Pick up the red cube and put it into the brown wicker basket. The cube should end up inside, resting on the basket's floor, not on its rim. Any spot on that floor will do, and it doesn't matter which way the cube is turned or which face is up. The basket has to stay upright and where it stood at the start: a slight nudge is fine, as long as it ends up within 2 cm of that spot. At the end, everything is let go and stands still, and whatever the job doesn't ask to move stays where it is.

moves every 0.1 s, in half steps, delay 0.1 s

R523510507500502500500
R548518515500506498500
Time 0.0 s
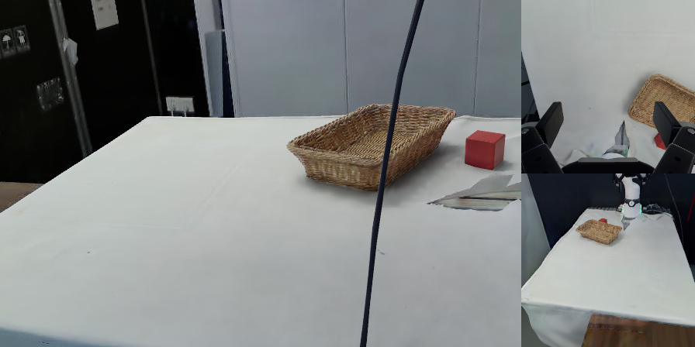C523 R476513450506600493527505596089e587428421

R590534530500510498500
R625542540500514498500
R657546548500516498500
R677548550502516500500
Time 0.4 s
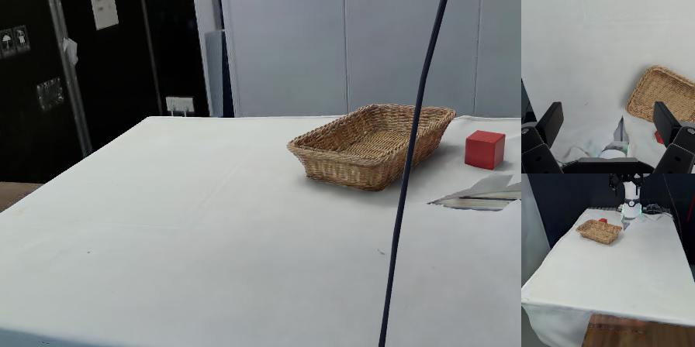C523 R486519454510599492531505595089e591427421

R683550547502516500500
R684552541502514502500
R680556537502514502500
R675558536502514502500
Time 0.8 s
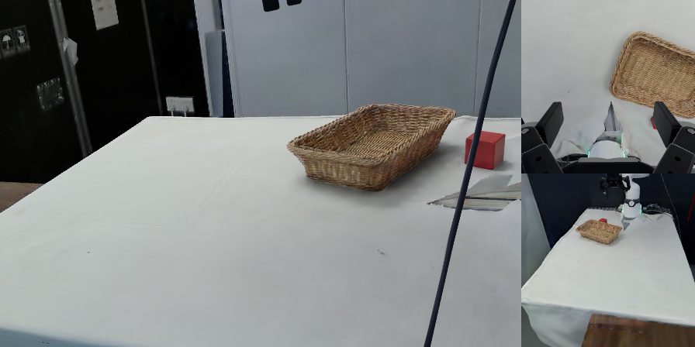C523 R510529463512599491540504592089e605425421

R671562536502514502500
R669564535502512502500
R665568535502512502500
R661570533502512502500
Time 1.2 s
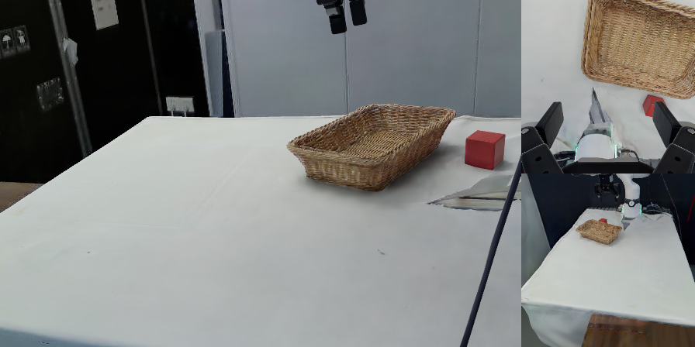C523 R535540470514598489548503588089e619425419

R657576532502512504500
R655578530500510504500
R648584525500510504500
R641590522500510502500
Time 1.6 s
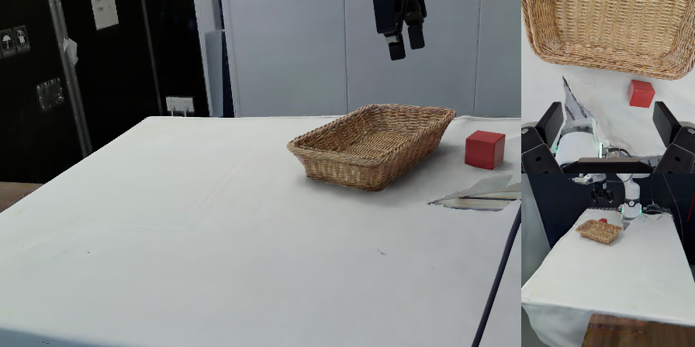C523 R562554477516598488555502583089e627426417

R621590516502512502500
R604592512502512500500
R580588509502510498500
R565588506501510494500
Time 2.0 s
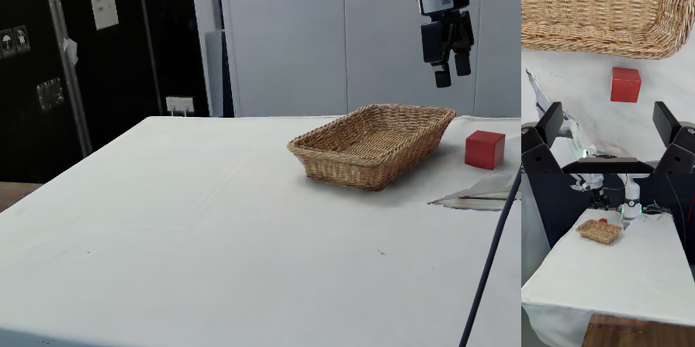C523 R577566479513598486561503579089e627427417

R547578505501506494500
R535568504501504492500
R525546503501500494500
R515526504
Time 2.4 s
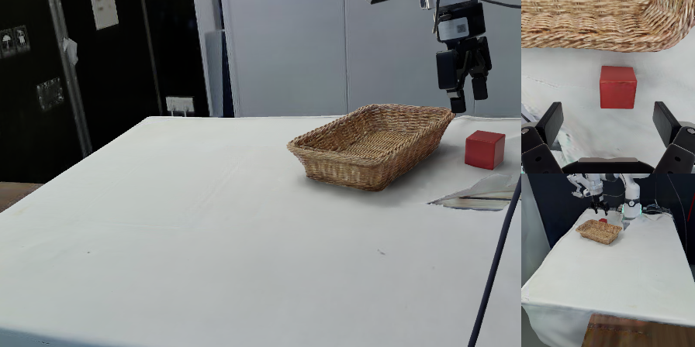C523 R583577479515598486565501576089e620425422

R508510503
R502502504
R500498504
R500498504
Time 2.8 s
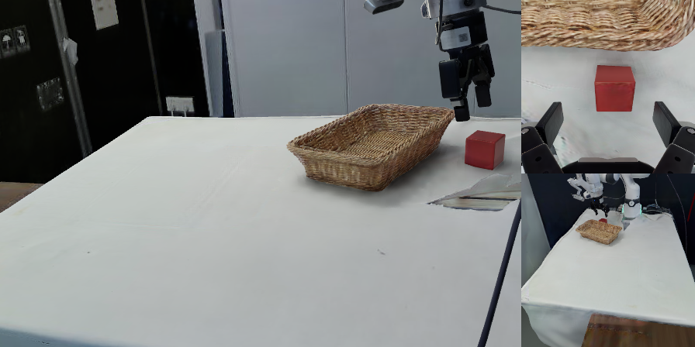C523 R584579479516598486565500576089e616425425

R502498504
R502498504
hold
hold
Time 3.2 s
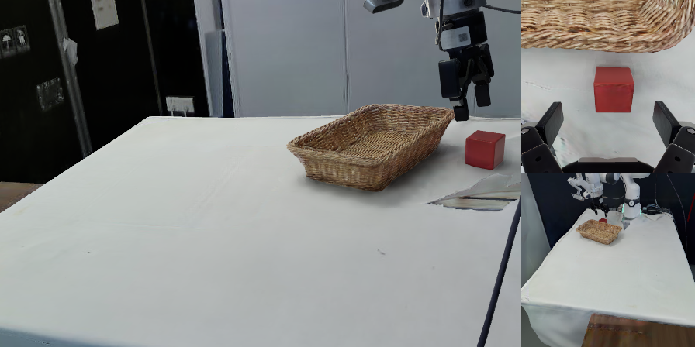C523 R584579479516598486565500576089e616425425

hold
hold
hold
R504516498
R509534495
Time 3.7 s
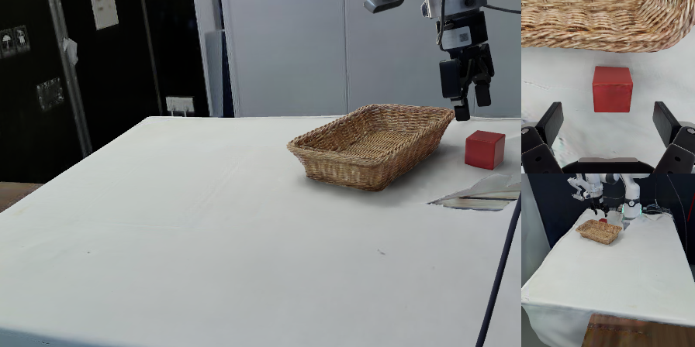C523 R584579480516598486564500576089e616425425

R513552490
R518568484
R518572484497504494500
R516570484495504495500
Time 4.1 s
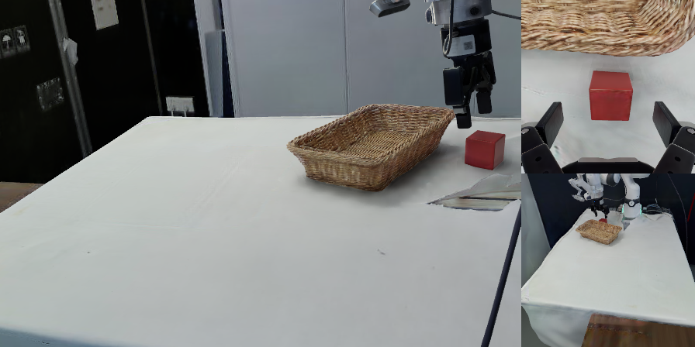C523 R585583480513598488564501577089e613426428

R511560487495504495500
R507550491497504494500
R505536491497502494500
R501526494
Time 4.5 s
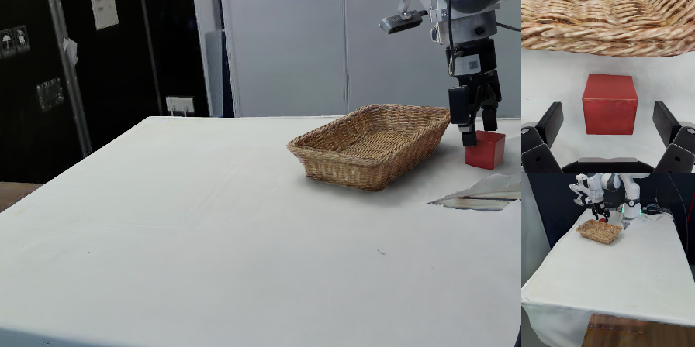C523 R588591478514598487565501576089e603427434

R495518495498502496460
R493514495500504496460
R492512497500504496460
R494512497500504496460
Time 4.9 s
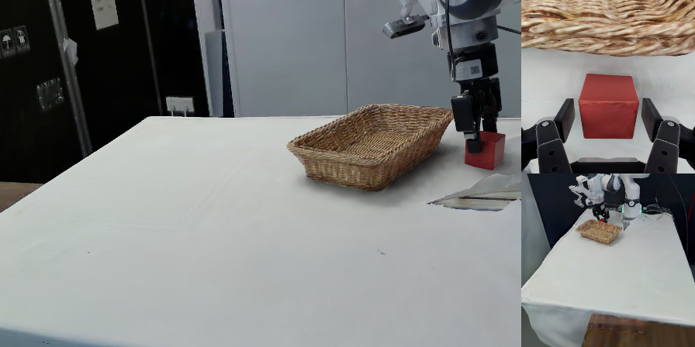C523 R588592478515598487564501576062e600427435

R493512495500504496460
R493512495500504496460
R493512495500502496460
R495512495500502496460
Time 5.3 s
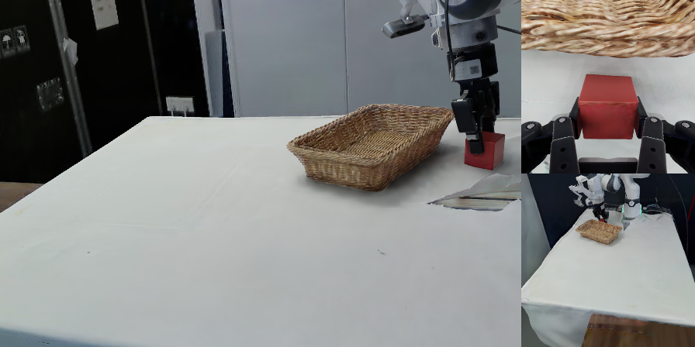C523 R588592478514598487565501576050e600427435

R495512495
R495512495
R495512495
R495512495
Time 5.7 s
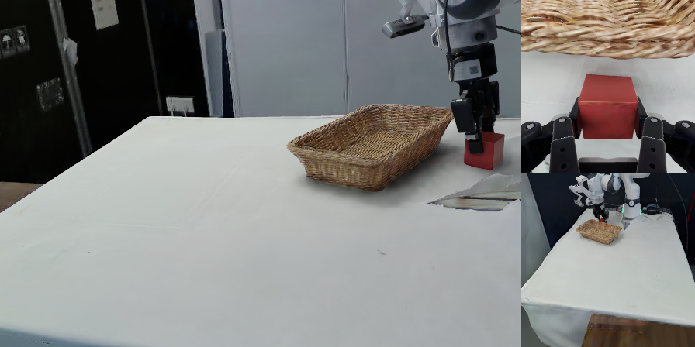C523 R588592478514598487565501576050e600427435

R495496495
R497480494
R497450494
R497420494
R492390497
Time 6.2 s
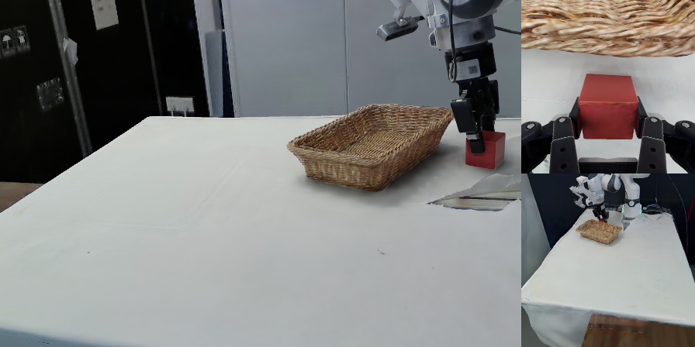C523 R588591478518597486564499577050e603427433

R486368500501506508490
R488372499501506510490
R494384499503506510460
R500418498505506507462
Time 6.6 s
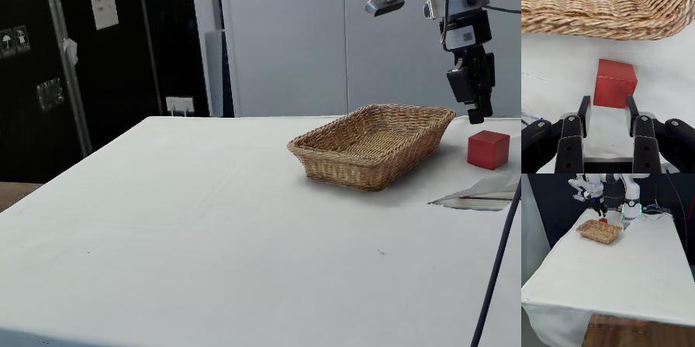C523 R586574478517597484564501577022e621426422

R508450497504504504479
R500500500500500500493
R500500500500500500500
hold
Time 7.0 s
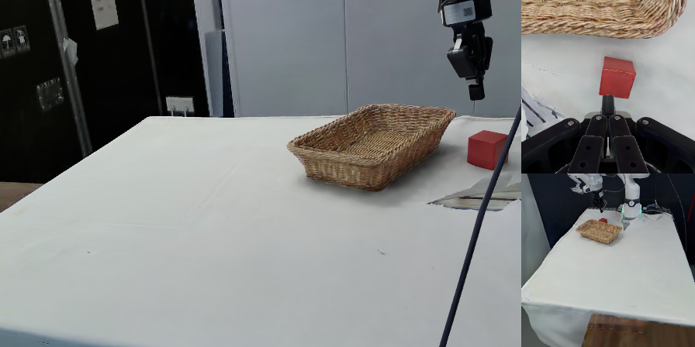C523 R584569478514598485564503576000e630427416

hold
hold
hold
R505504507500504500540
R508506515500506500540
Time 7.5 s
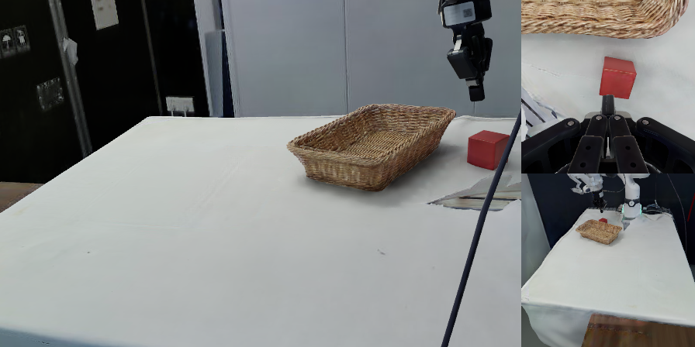C523 R584570478514598485564503577001e629427417

R510518515502510498540
R512528513502514496540
R513536509502518496540
R512540503501520494540
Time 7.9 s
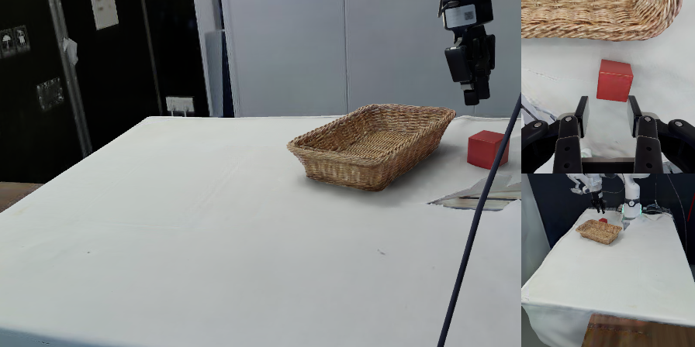C523 R585572480513598485567502574056e627426419

R510540499499520494533
R507538493500522496520
R503534492500518496507
R503530492500516498500
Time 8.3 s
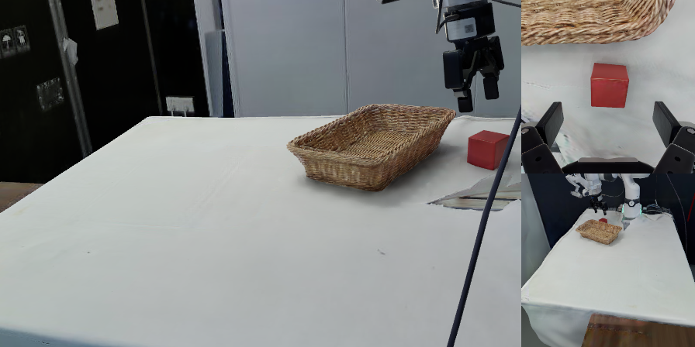C523 R587577480514598485573500569089e621426423

R503536488500512498500
R503544488498510500500
R504554485498508500500
R508562485498506498500
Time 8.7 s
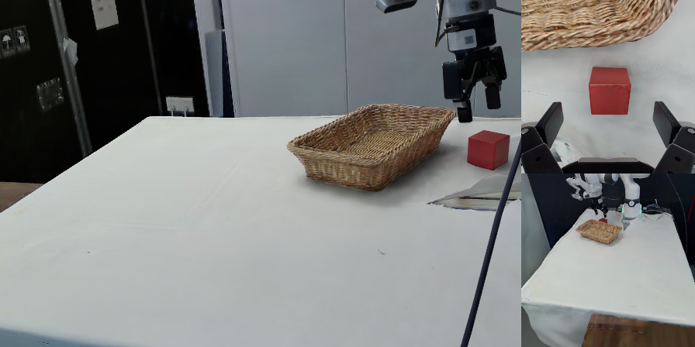C523 R587581480513598485575500566089e616426426

R513562486
R515558488
R515548490
R513538492
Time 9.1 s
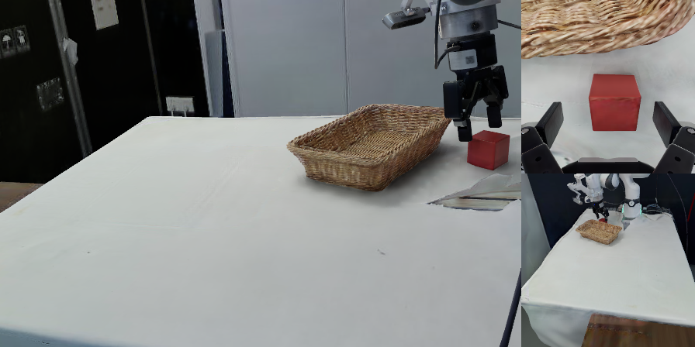C523 R587589478512598484577501564089e606426432

R509526493
R504516496
R500510496500500500460
R498504496500500502460
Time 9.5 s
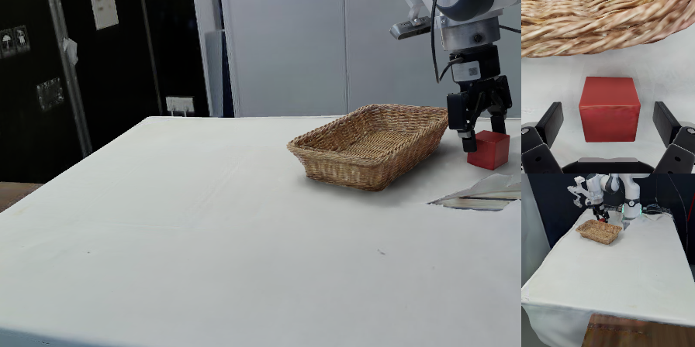C523 R589593478514598484577500564088e598428436

R498504496498500502460
R497502494498500500460
R497502494498500500460
R499504494498500500460
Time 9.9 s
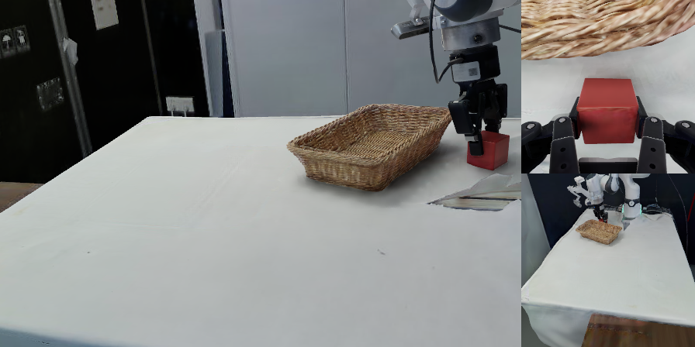C523 R589593478513598484577500564050e598428436

R497504494498500500460
R499504494498498500460
R499504494
R499504494
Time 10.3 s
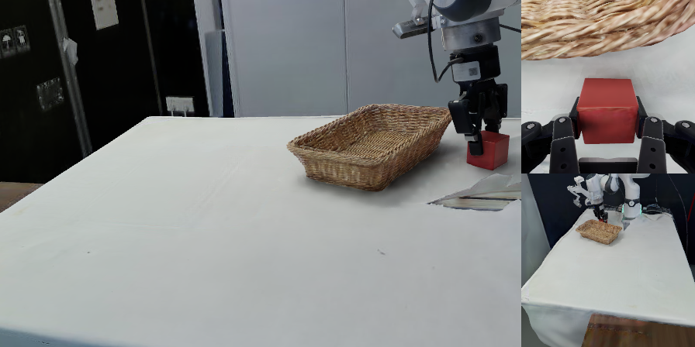C523 R589593478513598484577500564050e598428436

R499504494
R499504494
R499504494
R499504494
R499504494
R499504494
R499504494
R499504494
R499504494
R499504494
R499504494
R499504494
R499504494
R499504494
R499504494
R499488494
R499474494
R499444494
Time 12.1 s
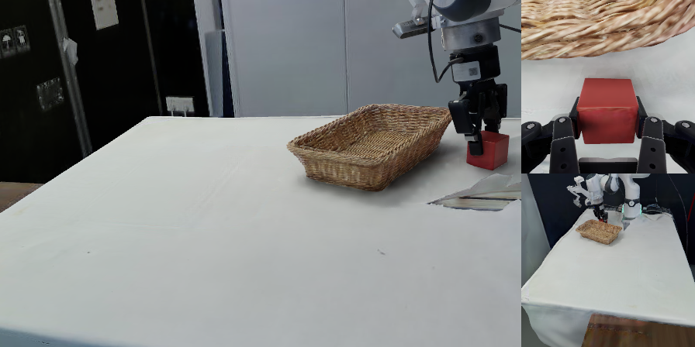C523 R589593478513598484576500565050e599428435

R497418494
R490386497501506506490
R486364502503508510490
R487366506505508511490
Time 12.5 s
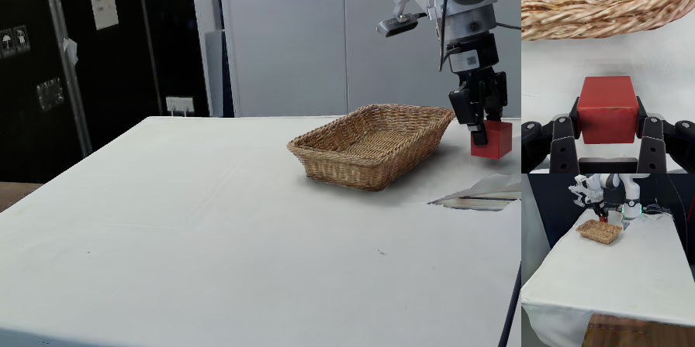C523 R589586477519597482574498567050e609426430

R489376507507508511490
R499412506507506507490
R507446505508506503490
R515472504508504497490
